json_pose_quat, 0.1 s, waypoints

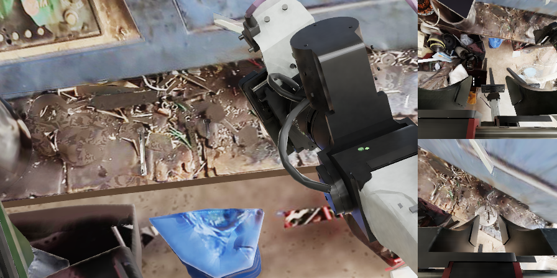R 426 -93 67, 74 23 -63, 31 -95 2, 48. L 274 189 307, 50 -2 -87, -3 -100 0, 87. Camera 140 -43 714, 39 8 -92, -24 -95 -18
{"right": {"position": [0.426, -0.093, 0.067], "rotation": [0.057, -0.890, -0.148, -0.427], "gripper": 0.048}, "left": {"position": [0.274, 0.189, 0.307], "rotation": [0.006, 0.966, -0.013, 0.258], "gripper": 0.087}}

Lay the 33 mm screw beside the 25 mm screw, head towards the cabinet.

{"right": {"position": [0.424, -0.092, 0.067], "rotation": [0.067, -0.889, -0.157, -0.424]}}
